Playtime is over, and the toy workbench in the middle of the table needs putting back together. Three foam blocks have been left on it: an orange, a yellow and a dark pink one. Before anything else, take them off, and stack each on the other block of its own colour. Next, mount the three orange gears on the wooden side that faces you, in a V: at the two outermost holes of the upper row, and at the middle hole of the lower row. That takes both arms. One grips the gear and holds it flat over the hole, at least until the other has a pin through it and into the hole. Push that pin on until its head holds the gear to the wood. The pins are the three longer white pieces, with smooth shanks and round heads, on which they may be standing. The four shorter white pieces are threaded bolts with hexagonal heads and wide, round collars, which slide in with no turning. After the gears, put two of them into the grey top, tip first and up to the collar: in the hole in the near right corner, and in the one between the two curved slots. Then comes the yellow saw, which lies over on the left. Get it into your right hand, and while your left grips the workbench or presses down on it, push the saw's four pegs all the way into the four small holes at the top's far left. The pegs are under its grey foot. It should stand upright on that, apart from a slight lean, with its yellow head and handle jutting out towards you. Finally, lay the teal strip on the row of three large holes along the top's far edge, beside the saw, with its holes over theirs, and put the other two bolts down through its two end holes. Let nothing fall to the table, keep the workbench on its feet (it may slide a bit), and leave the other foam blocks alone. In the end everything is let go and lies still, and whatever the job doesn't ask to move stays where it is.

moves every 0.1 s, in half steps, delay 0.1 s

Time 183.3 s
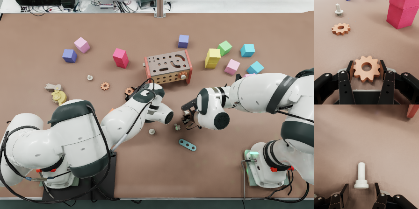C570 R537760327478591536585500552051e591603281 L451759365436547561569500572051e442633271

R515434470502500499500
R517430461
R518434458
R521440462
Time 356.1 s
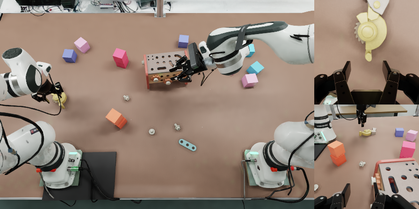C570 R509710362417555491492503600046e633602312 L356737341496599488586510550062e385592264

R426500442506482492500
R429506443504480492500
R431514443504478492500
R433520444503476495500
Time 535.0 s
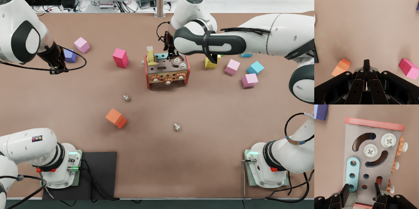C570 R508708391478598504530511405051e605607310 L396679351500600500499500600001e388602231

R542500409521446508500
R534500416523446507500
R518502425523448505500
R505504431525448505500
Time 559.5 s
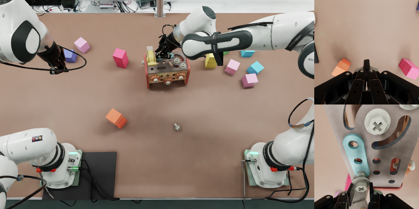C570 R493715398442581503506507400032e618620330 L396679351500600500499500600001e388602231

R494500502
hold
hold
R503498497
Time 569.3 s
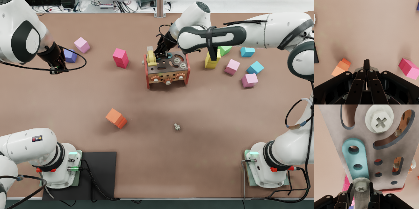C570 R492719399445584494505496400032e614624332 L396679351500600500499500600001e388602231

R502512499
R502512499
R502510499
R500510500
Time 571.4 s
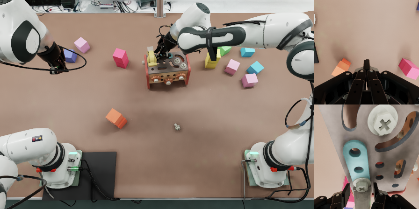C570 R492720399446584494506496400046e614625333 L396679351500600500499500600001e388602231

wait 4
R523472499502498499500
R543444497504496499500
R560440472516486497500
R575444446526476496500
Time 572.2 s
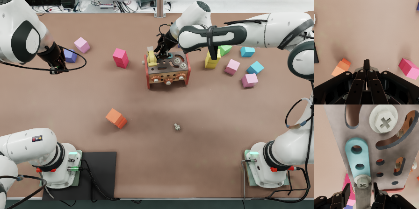C570 R492717399445583494508497400046e615623332 L396679351500600500499500600001e388602231

R569466440523478493500
R563496423527474491500
R554518415532470489500
R549532406539466490500e510434427
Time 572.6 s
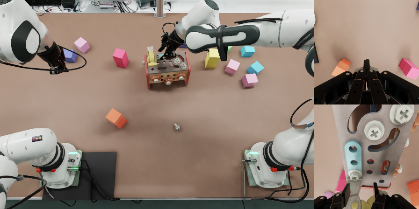C570 R499712391447585496523510403046e620615325 L396679351500600500499500600001e388602231

R550536402541464489500e504436423
R555536402542462486500
R560530405543462484500
R561528409543462484500
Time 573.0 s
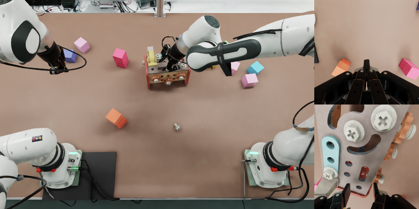C570 R501717379450586500540523411046e620609320 L396679351500600500499500600001e388602231

R561528411543460484500
R562528413543460482500
R563530414543460482500
R561528415543460482510
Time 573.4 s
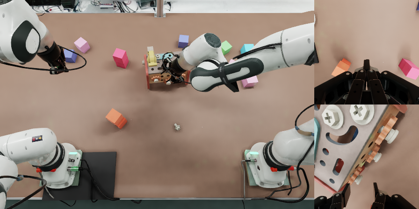C570 R504722365454589506560535428046e619604312 L396679351500600500499500600001e388602231

R559528416543460482510
R554526415542460480509
R553524418542460480500
R549514436537466484500
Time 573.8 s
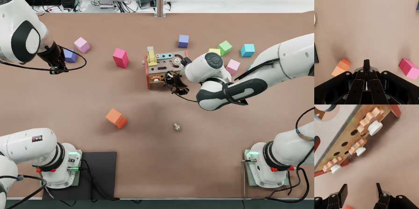C570 R509728351459591511577540450056e617600304 L396679351500600500499500600001e388602231

R542504448532476488500
R540498460526482489500e484476419
R534498464525486492500
R536502448526478489500
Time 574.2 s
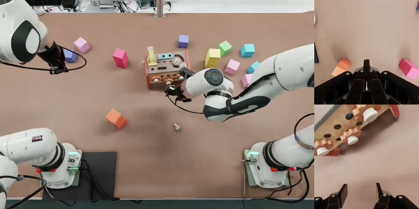C570 R513732342464592517587539470056e612598296 L396679351500600500499500600001e388602231

R537506431530472488500
R539508418529468486500
R539510412529464484500
R540512409530464482500
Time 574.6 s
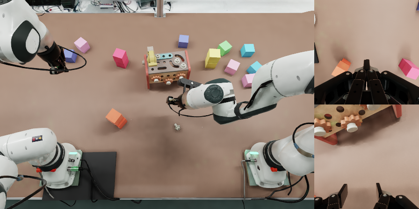C570 R516736333468592524593535492056e609597291 L396679351500600500499500600001e388602231

R541510411529464480500
R541510411529464480500
R542510411529464478500
R542510415527466479500
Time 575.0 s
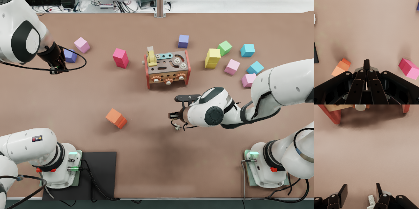C570 R519741319472591530596523517056e608597287 L396679351500600500499500600001e388602231

R540506424524470482500
R537502438520474485500
R531496460514482491500
R530494469512484492500
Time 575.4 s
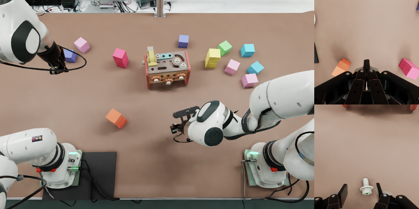C570 R522745307476590536593510535056e606596283 L396679351500600500499500600001e388602231

R530494476510484492500
R530494476510486492500
R527494474510486492500
R525492475510488492500
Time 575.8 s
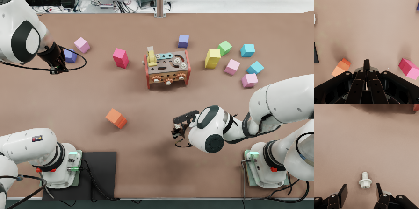C570 R523746305477590537591506540056e606596282 L396679351500600500499500600001e388602231

R526492477508488493500
R526494477508488493500
R527494479506490494500
R526494483507492496500
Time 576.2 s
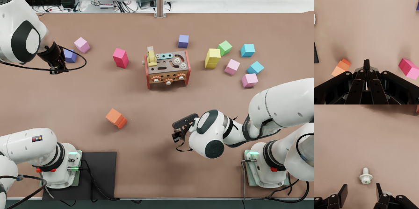C570 R524746302478589539589502546056e606596281 L396679351500600500499500600001e388602231

R523492488505496496500
R521490493
R522490495
R520490496
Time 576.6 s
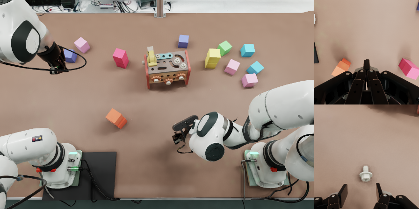C570 R524747301478589540588500547056e606596280 L396679351500600500499500600001e388602231

R519490494
R519490494
R515488495
R510490497
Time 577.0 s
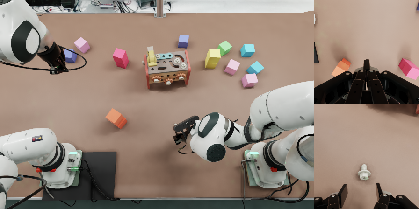C570 R526746300479589541588499548056e606596280 L396679351500600500499500600001e388602231

R504492499
hold
hold
R497506499
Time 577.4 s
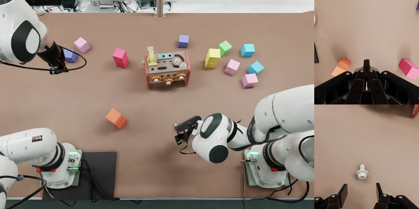C570 R527744300479588542588499548056e608595278 L396679351500600500499500600001e388602231

R497506497
R497506497
R497506497
R497506497
R497506497
R497506497
R497506499
R497506499
R497506499
R497506499
R496504501
R496502501
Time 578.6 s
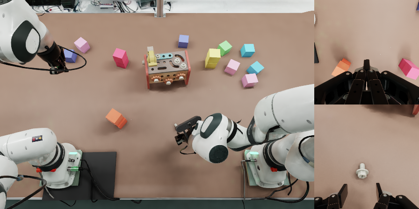C570 R527745300479589541588499548056e608595278 L396679351500600500499500600001e388602231

R494500502
R497500503
hold
hold
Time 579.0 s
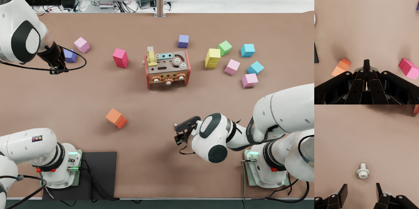C570 R526745299479589541588499548056e607595279 L396679351500600500499500600001e388602231

hold
R495518512
R490534522
R490534522
R487544525
R487546525
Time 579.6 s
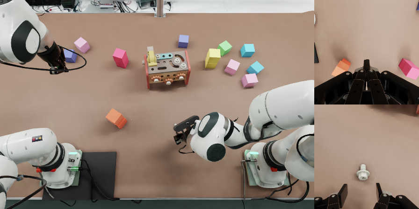C570 R526749301479589540587498549056e604597282 L396679351500600500499500600001e388602231

R488538521
R490534520
R490528520
R491522518
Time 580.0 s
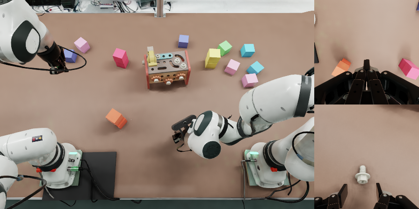C570 R525754303480590540587498549056e600600286 L396679351500600500499500600001e388602231

R493518517502502506500
R493518517502502506500
R495514516502502506500
R497512516
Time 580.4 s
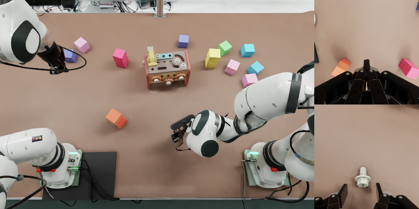C570 R524757304479590539587498549056e597602289 L396679351500600500499500600001e388602231

R496510514
R497508511
R497506511503504503500
R497506511503504503500
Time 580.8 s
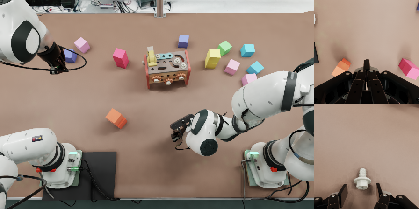C570 R523758305479590539587498549056e596603290 L396679351500600500499500600001e388602231

R497504511504504505500
R499502509502502506500
R499502509
R501500508
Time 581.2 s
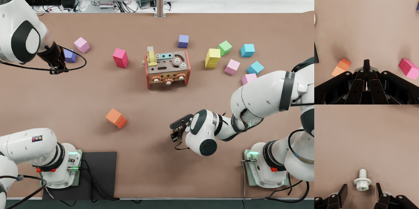C570 R523759305479590539587498550056e595603291 L396679351500600500499500600001e388602231

R501500508
R500500506
R501500504
hold
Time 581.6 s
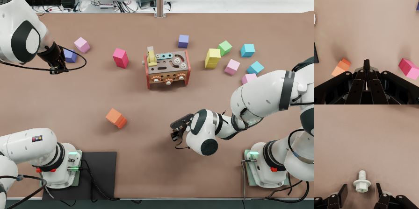C570 R523759306478589540587500549056e595603291 L396679351500600500499500600001e388602231

hold
hold
hold
R500500500502500499460
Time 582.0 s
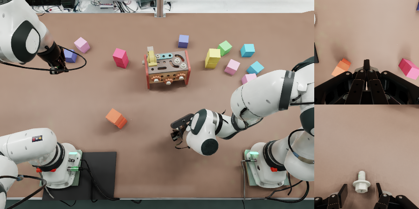C570 R523759306478589540587500548056e595603291 L396679351500600500499500600001e388602231

R500500500502500499460
R499500498500500500460
R499500496500500500462
R499500496500500500469
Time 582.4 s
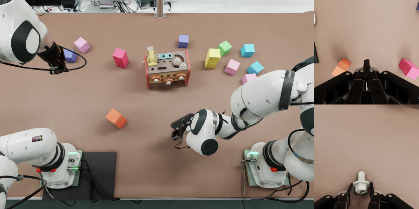C570 R523759307478589541588500548032e595603291 L396679351500600500499500600001e388602231

R499500496500500500469
R499500496500500500469
hold
hold
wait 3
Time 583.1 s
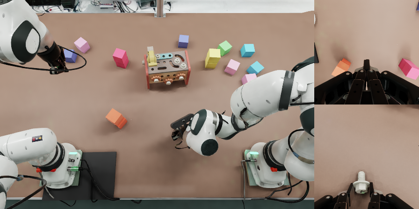C570 R523759306478589540587500549032e595603291 L396679351500600500499500600001e388602231

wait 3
R504464501501498497490
R509430503501494496490
R526400510507480489490
R545376521512466484490
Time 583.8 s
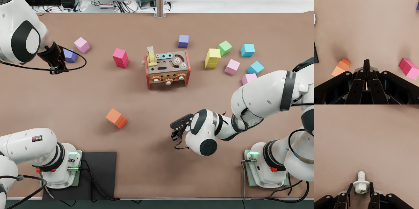C570 R522756306480590539587498550032e598601288 L396679351500600500499500600001e388602231

R569376530515456481490
R584384534516452478490
R591398534516450478490
R590410532516450478490
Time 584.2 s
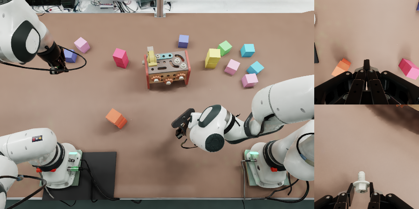C570 R528744309481589540575487565032e609595280 L396679351500600500499500600001e388602231

R582416532516450478490
R576418534514450479490
R564422536514450479490
R554424537513450481490
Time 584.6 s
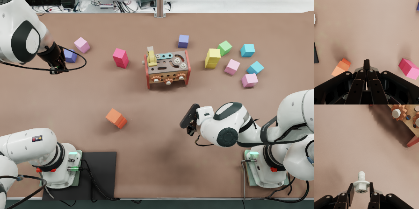C570 R540734315484589542551471581032e624591268 L396679351500600500499500600001e388602231

R538430538513448481490
R528436541513448481490
R517442547512448479490
R508448552512450477490
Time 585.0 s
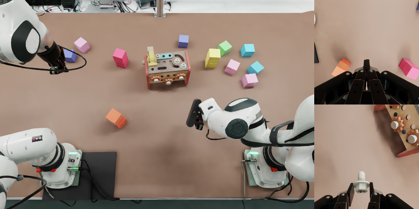C570 R543727320484589543528462588032e632591264 L396679351500600500499500600001e388602231

R503452554511450475490
R495452556512450477490
R490450560512450477490
R488452561511450475490
